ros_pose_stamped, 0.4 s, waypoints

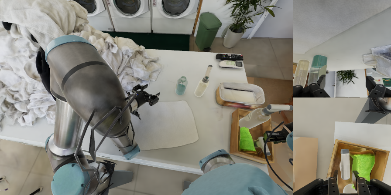R 273 -460 121, 0 0 -100, -5 100 0, 34. L 486 81 98, 76 -48 -45, 53 85 0, 84. Camera 76 7 767, 46 14 -87, 15 -99 -7
right_pose: {position: {x: 0.2730, y: -0.4603, z: 0.1208}, orientation: {x: -0.024, y: 1.000, z: 0.000, w: 0.001}}
right_gripper: {position: 0.0338}
left_pose: {position: {x: 0.4857, y: 0.0809, z: 0.0976}, orientation: {x: 0.236, y: 0.817, z: -0.145, w: 0.506}}
left_gripper: {position: 0.0839}

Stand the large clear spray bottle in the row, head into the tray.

right_pose: {position: {x: 0.2930, y: -0.4582, z: 0.2546}, orientation: {x: 0.268, y: 0.963, z: 0.000, w: 0.001}}
right_gripper: {position: 0.0344}
left_pose: {position: {x: 0.4855, y: 0.0809, z: 0.0977}, orientation: {x: 0.237, y: 0.816, z: -0.145, w: 0.507}}
left_gripper: {position: 0.0842}
